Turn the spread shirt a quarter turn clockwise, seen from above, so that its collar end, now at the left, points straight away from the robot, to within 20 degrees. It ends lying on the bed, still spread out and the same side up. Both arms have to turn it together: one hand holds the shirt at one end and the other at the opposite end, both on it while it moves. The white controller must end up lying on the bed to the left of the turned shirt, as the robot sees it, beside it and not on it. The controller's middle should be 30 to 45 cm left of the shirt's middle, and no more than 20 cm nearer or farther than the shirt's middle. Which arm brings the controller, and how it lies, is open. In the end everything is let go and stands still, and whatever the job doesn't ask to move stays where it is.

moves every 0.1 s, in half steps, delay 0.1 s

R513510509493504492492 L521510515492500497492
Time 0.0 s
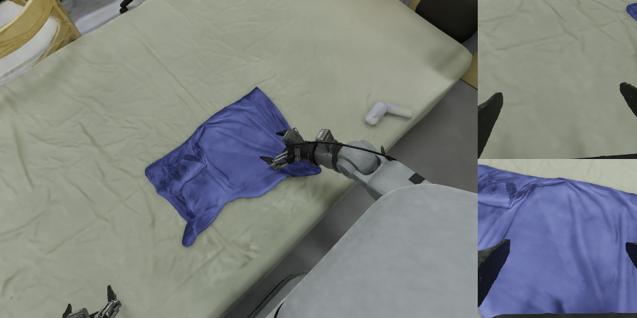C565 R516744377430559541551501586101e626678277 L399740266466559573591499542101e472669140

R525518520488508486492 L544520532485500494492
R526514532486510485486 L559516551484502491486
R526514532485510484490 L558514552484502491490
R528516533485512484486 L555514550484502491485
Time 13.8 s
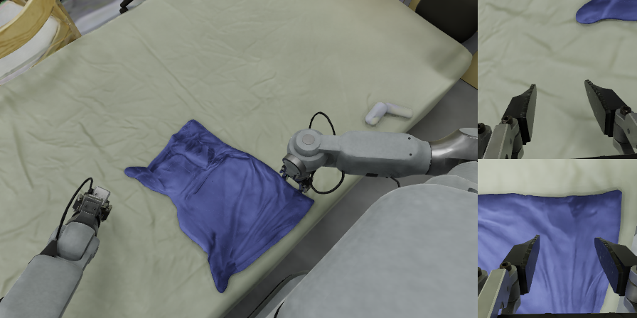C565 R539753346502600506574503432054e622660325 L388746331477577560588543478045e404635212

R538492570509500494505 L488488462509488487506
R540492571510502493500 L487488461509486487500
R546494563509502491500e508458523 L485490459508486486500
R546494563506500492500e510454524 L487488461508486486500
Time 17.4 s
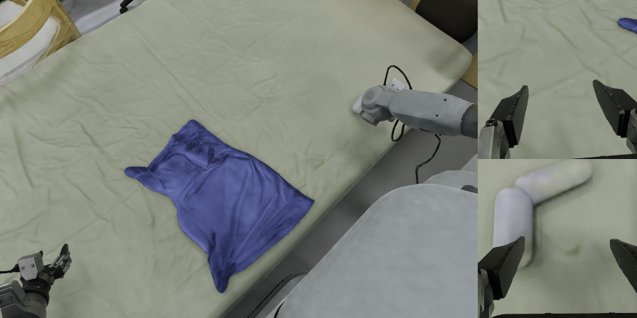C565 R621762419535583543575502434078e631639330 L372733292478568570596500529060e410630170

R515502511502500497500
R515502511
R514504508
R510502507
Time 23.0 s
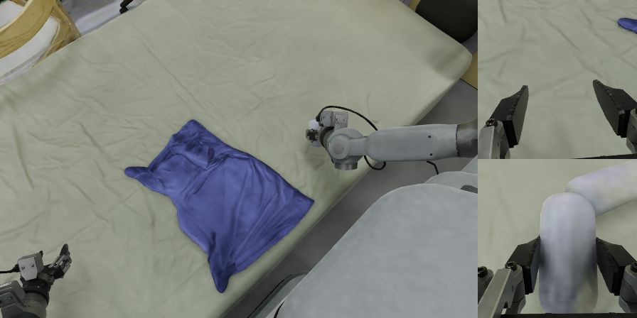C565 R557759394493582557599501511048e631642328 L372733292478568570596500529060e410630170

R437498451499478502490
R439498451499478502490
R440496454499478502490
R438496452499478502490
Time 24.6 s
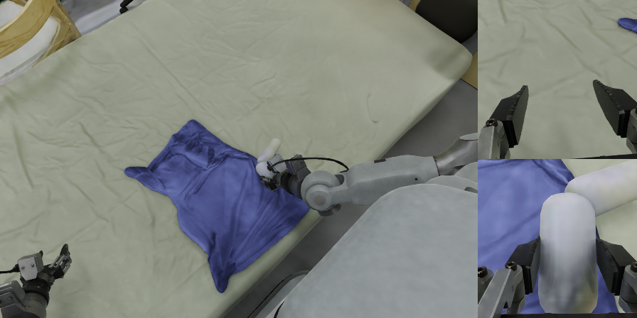C565 R515758355465583544580502561048e625659322 L372733292478568570596500529060e410630170

R448500442499484502490
R448498442499482502490
R447498444500482503490
R444498444500482503490
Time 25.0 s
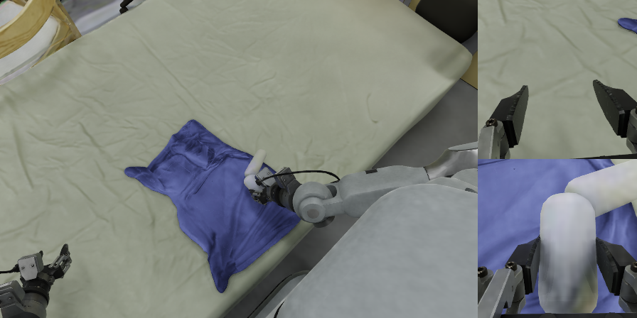C565 R506758345460582540572501570048e622666320 L372733292478568570596500529060e410630170

R446500441499482502490
R447496444499482502490
R445496443499482502490
R447496444499482502490e471532489
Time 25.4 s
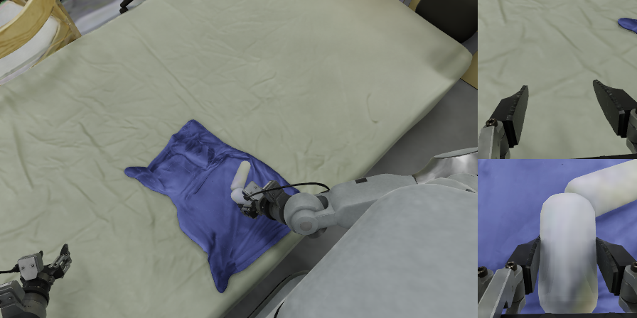C565 R496759333455583534562502578048e617672318 L372733292478568570596500529060e410630170

R447498444500482500490
R447500444500482500490
R447498444500482503490
R449498445500482503490
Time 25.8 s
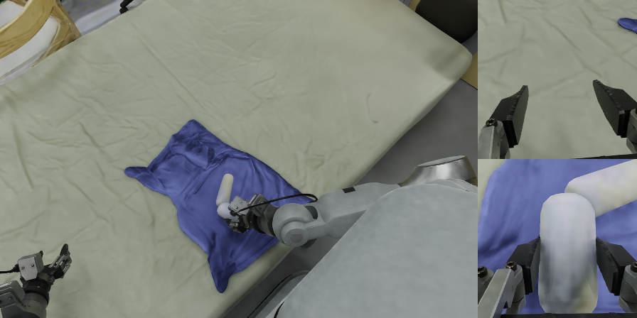C565 R486759322451582528552502586048e611678317 L372733292478568570596500529060e410630170

R450500443500482500490e455518517
R449498445500482500490e451516523
R447498447500482500490
R447500444499482502490
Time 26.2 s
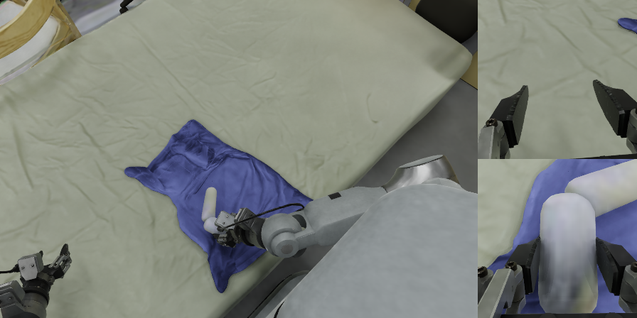C565 R475759309447583520539502592048e601682319 L372733292478568570596500529060e410630170

R449498445499482502490
R450498446500482500490e444510526
R447498444502480501490e435508532
R446498448502480501490
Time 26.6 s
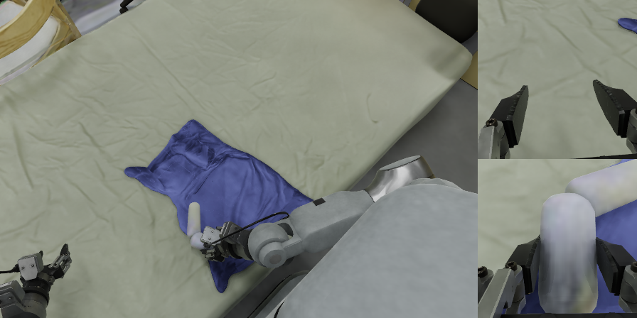C565 R466759300445583514528502596048e593685320 L372733292478568570596500529060e410630170

R449500445500482500490
R449500445500482500490
R449498445500482503490e430500528
R449502448500482503490e424492533
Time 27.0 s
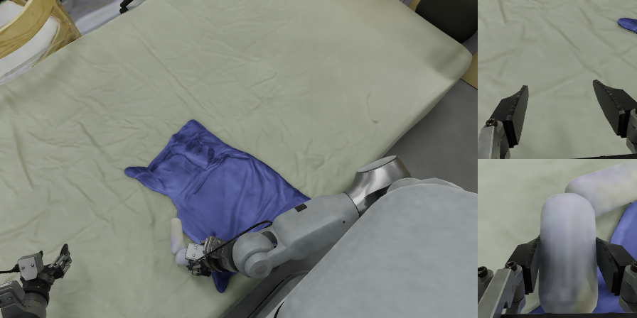C565 R456759288444582507516503599048e581688322 L372733292478568570596500529060e410630170

R448504449502480501490
R450506446500480500490
R452512447500480500490e425494515
R451518449502480501490e417486519
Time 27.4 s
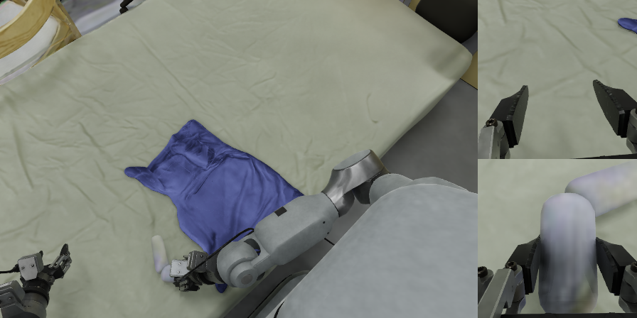C565 R446761276443582498501503600048e565687326 L372733292478568570596500529060e410630170

R450520453503480500490
R452524450501480498490
R452526450500482500490
R458524462502484501490e424478509
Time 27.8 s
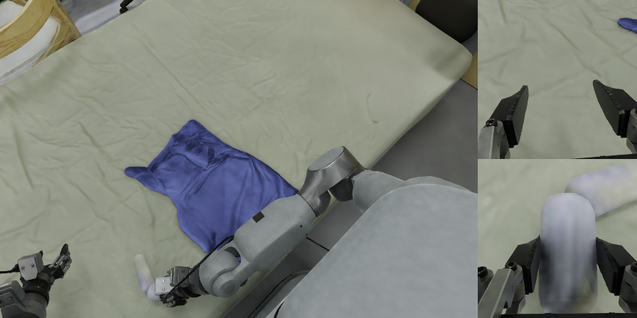C565 R437765266444582491488503599048e553685327 L372733292478568570596500529060e410630170

R467530471502488501490e429474512
R468536479503490500490
R480540483501494498490
R485538489
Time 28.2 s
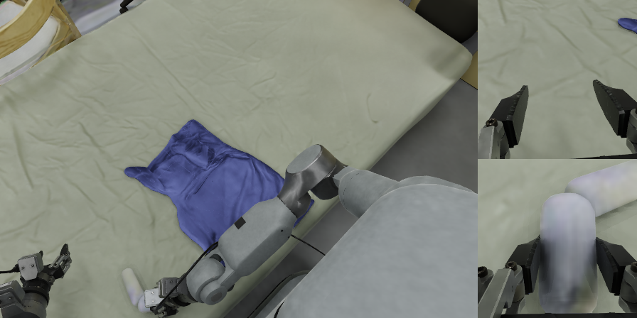C565 R431772260445582487481503598048e542683326 L372733292478568570596500529060e410630170

R492522497502500501529e480494497
R497508498500500500529e485492504
R501502498500498500525
R499500502500500500509
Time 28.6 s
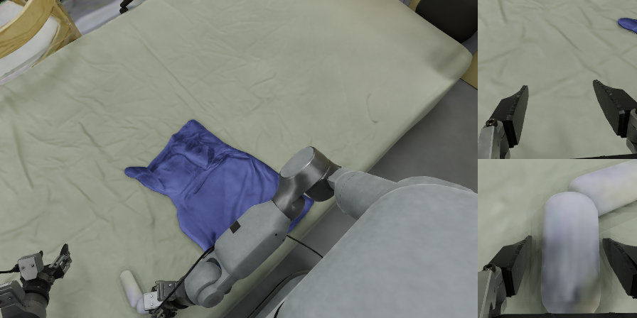C565 R430774260444582487481503598074e540683325 L372733292478568570596500529060e410630170

hold
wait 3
R506464502
R512428501
R517392500
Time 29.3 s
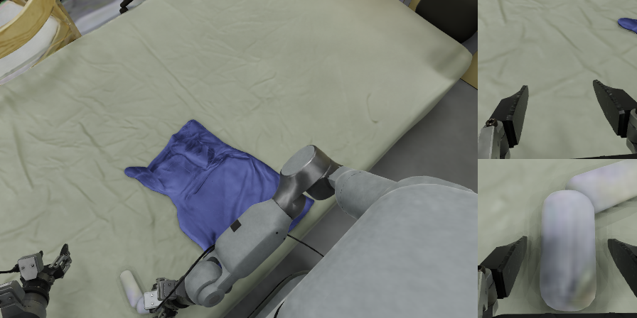C565 R432769261445583488482502598075e541681328 L372733292478568570596500529060e410630170

R526382502e512464548
R530390502e507458552
R529400501
R520444497
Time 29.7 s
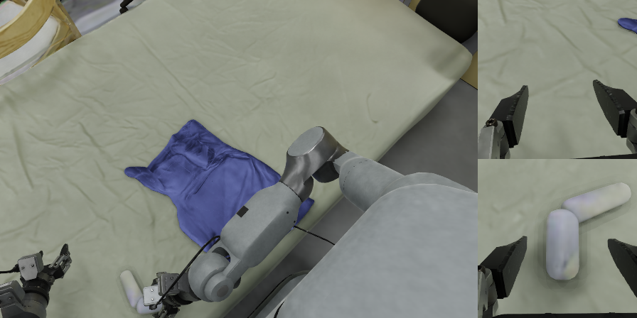C565 R438749262445583488482502598075e543676335 L372733292478568570596500529060e410630170

R506478495
hold
Re496494505
Re495494504
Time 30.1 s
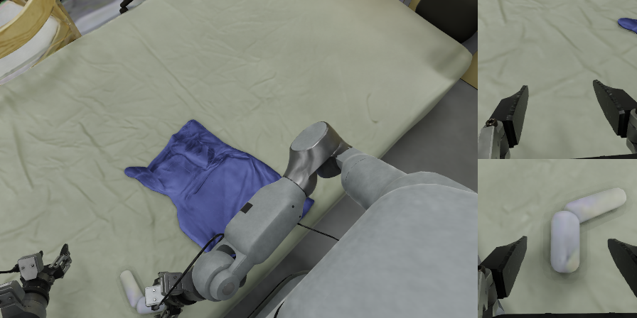C565 R439746261444582487482503598075e544675337 L372733292478568570596500529060e410630170

hold
hold
hold
hold
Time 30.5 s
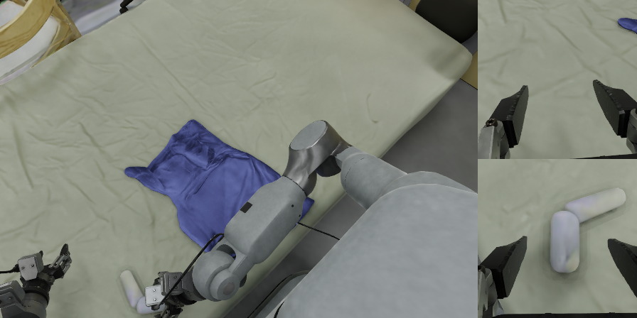C565 R439746262444582487481502598075e544674337 L372733292478568570596500529060e410630170

hold
hold
hold
hold
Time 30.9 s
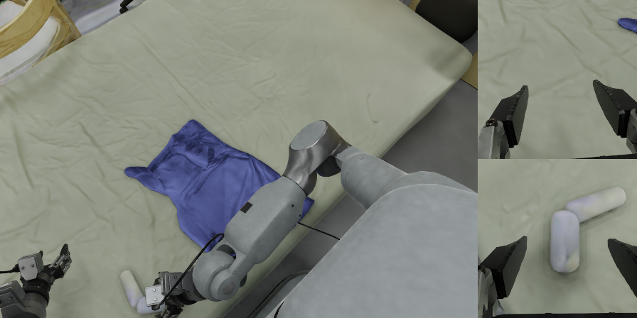C565 R439746262444582487481502598075e544674337 L372733292478568570596500529060e410630170

hold
hold
hold
hold
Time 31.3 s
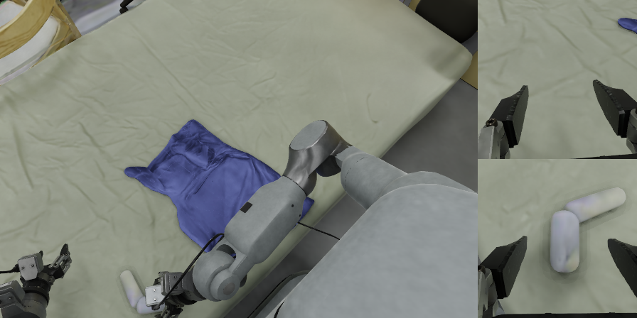C565 R439746262444582487481502598075e544674337 L372733292478568570596500529060e410630170

hold
hold
hold
hold
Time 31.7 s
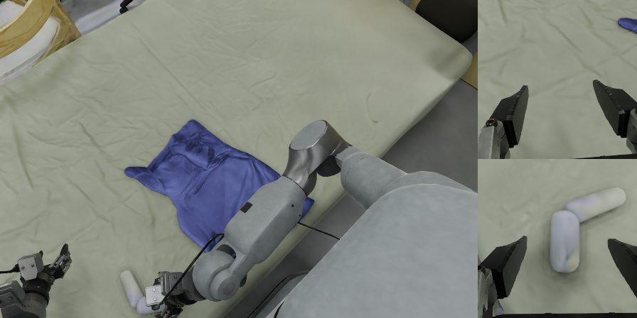C565 R439746262444582487481502598075e544674337 L372733292478568570596500529060e410630170

done
